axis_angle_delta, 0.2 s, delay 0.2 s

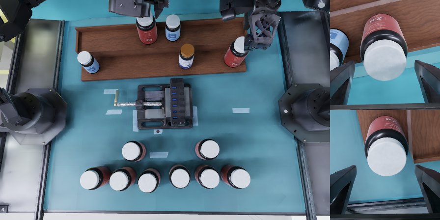R 201 -228 161, 1 1 -100, 100 -9 1, 65. L 274 77 183, -2 3 -100, 17 99 3, 66. Camera -133 4 676, 22 3 -97, -1 -100 -3

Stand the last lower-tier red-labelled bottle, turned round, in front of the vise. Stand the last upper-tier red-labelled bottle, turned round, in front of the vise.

right position: 0.3 -0.2 -0.9; rotation: -0.30 0.95 -0.01 1.6; gripper: 6.6
left position: 0.4 -0.2 0.9; rotation: -0.54 -0.55 0.64 1.7; gripper: 6.6
